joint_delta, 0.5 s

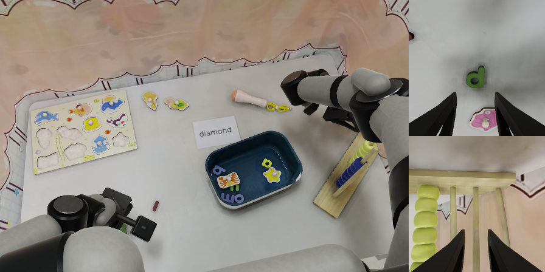R joints -60 20 -99 -44 -6 71 -80, 363 -422 87, -52 -56 -65, 72 -70 3, 24. L joints -38 80 -79 -127 -37 13 -51, 260 225 49, -1 -1 -100, -81 58 0, 39. Camera 19 69 871, 45 -11 -88, -23 -97 0

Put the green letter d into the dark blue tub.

R500500500500500500500501 L504499505503497495503501
